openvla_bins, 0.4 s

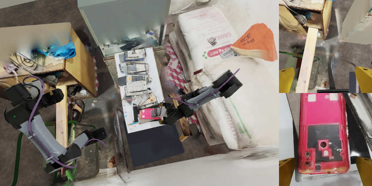R 145 144 996, -58 14 81, 3 -98 20, 93. L -466 17 737, -16 -25 96, 94 -34 7, 93. Camera 1029, 0 -19 -98

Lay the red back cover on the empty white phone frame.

128 128 132 128 129 129 255 128 128 128 128 128 128 255
